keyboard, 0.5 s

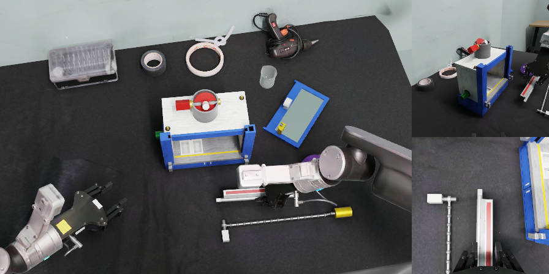R 113 1065 349, -53 84 8, -6 -14 99, 24. L -192 995 326, 68 31 66, 70 0 -72, 35. Camera 1110, 0 91 41, 100 0 0

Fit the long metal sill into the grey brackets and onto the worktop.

R> a22 r17 w4 i20 j1 x24
